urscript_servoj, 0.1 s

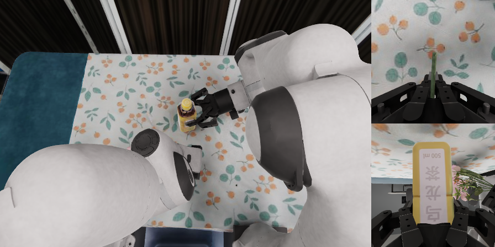R joints 26 25 -22 -132 77 96 -23, 401 5 127, -27 90 -34, -96 -29 0, 52. L joints -52 0 -4 -165 -81 171 73, 226 -2 65, 0 -28 -96, -100 6 -2, 1. Camera 89 -7 859, 36 2 -93, 5 -100 -1
servoj([0.4611, 0.4431, -0.3765, -2.3123, 1.3449, 1.6790, -0.4030]) # right
rq_move(99) # right
servoj([-0.9034, -0.0083, -0.0747, -2.8866, -1.4182, 2.9858, 1.2665]) # left
rq_move(251) # left

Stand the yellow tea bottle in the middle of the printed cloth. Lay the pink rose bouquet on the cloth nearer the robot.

servoj([0.4667, 0.4299, -0.3733, -2.3344, 1.3487, 1.6968, -0.4084]) # right
rq_move(218) # right
servoj([-0.9254, 0.1404, -0.1058, -2.7501, -1.6824, 3.0261, 1.3583]) # left
rq_move(255) # left
